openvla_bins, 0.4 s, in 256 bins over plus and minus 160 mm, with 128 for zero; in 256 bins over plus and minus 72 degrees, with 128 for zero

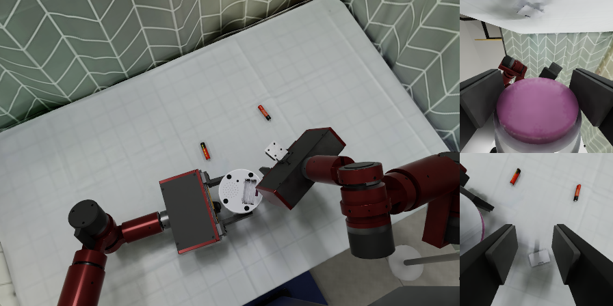R 90 23 773, -30 -1 95, 67 -72 20, 37. L 20 86 776, 95 -31 4, -30 -90 30, 70. Camera 858, 0 -32 -95

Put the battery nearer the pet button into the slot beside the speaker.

128 128 128 128 128 128 119 128 128 129 128 128 128 97
